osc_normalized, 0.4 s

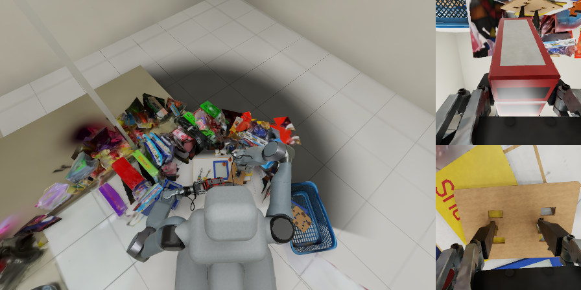R 464 -133 139, 1 1 -100, -94 34 0, 62. L 348 72 267, 28 -96 -10, 96 28 -1, 50. Camera -85 35 1647, 47 -1 -88, -3 -100 -1

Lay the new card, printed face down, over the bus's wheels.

[0.000, -0.001, 0.188, -0.001, 0.005, 0.000, 0.59, 0.000, 0.000, 0.000, 0.000, 0.000, 0.000, 0.83]
